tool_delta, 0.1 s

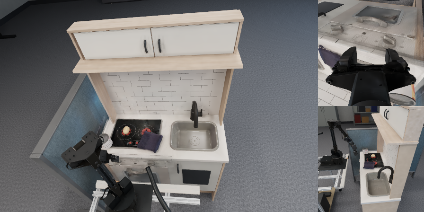R -312 785 406, 38 87 31, -92 37 10, 55. Camera 829, -9 73 67, 99 12 0

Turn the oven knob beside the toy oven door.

done
